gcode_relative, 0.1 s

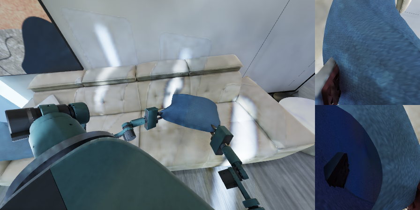R 620 27 380, 70 64 -32, -34 -10 -93, 32. L 516 342 379, 90 -29 -33, 37 10 92, 32. Base. Head 40 49. Camera 150 38 1015, 49 47 -74, 64 -77 -7

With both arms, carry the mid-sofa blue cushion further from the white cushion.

T1 G91 G1 X3.3 Y-2.6 Z0.5 A0.0 B0.0 C0.0 S0.0
T2 G91 G1 X2.9 Y-2.7 Z0.1 A0.0 B0.0 C0.0 S0.0
